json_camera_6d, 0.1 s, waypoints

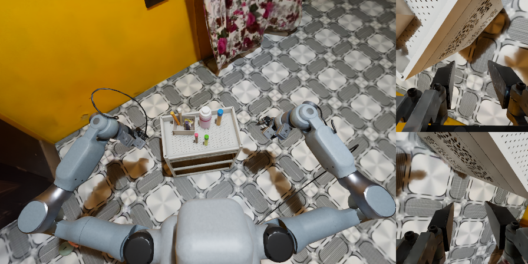R 316 -26 1093, -31 11 95, -76 -63 -17, 36. L -261 43 1064, 30 21 93, -60 80 1, 36. Camera 1499, -1 -41 -91
{"right": {"position": [0.316, -0.026, 1.093], "rotation": [-0.576, 0.770, -0.272, -0.758, -0.629, -0.174], "gripper": 0.036}, "left": {"position": [-0.261, 0.043, 1.064], "rotation": [0.744, 0.560, -0.365, -0.598, 0.801, 0.008], "gripper": 0.036}}

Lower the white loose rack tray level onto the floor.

{"right": {"position": [0.300, -0.037, 1.100], "rotation": [-0.456, 0.858, -0.239, -0.853, -0.497, -0.160], "gripper": 0.036}, "left": {"position": [-0.246, 0.032, 1.072], "rotation": [0.657, 0.674, -0.338, -0.716, 0.699, 0.002], "gripper": 0.035}}
